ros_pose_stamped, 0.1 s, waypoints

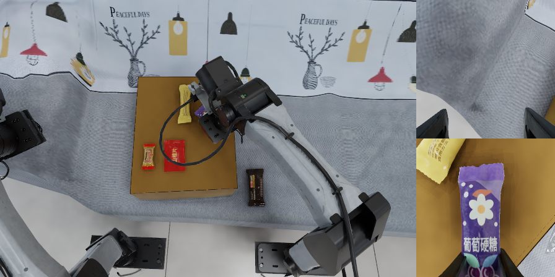R 313 -4 182, 23 19 -96, 64 -77 0, 23. L 232 396 289, 43 26 -87, 51 -86 -1, 60. Camera 52 8 806, 34 1 -94, 4 -100 0
right_pose: {position: {x: 0.3134, y: -0.0040, z: 0.1816}, orientation: {x: -0.930, y: -0.337, z: -0.140, w: 0.050}}
right_gripper: {position: 0.0232}
left_pose: {position: {x: 0.2321, y: 0.3965, z: 0.2895}, orientation: {x: -0.932, y: -0.253, z: -0.250, w: 0.070}}
left_gripper: {position: 0.0601}

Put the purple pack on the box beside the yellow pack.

right_pose: {position: {x: 0.3392, y: 0.0344, z: 0.1977}, orientation: {x: -0.955, y: -0.215, z: -0.205, w: 0.003}}
right_gripper: {position: 0.0182}
left_pose: {position: {x: 0.2322, y: 0.3964, z: 0.2896}, orientation: {x: -0.932, y: -0.252, z: -0.249, w: 0.071}}
left_gripper: {position: 0.0604}
